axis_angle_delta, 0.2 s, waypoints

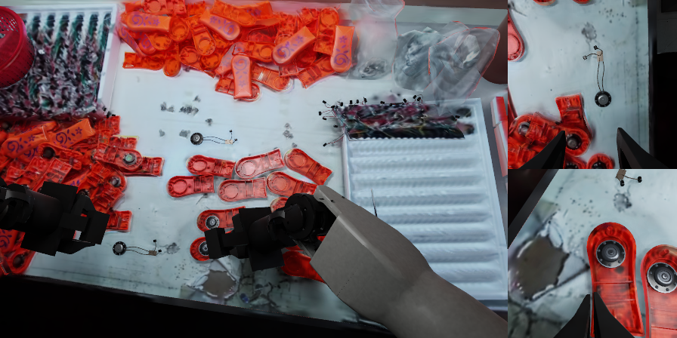R 421 104 15, -25 65 -71, 93 37 1, 3. L 417 322 118, -2 -26 -97, -100 9 0, 42. Camera 358 -39 782, 27 16 -95, 14 -98 -12

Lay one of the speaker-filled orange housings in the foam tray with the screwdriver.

right position: -0.1 0.1 2.1; rotation: 0.79 0.44 0.43 0.4; gripper: 0.0
left position: 0.0 0.0 0.0; rotation: 0.82 -0.38 -0.43 0.1; gripper: 4.2
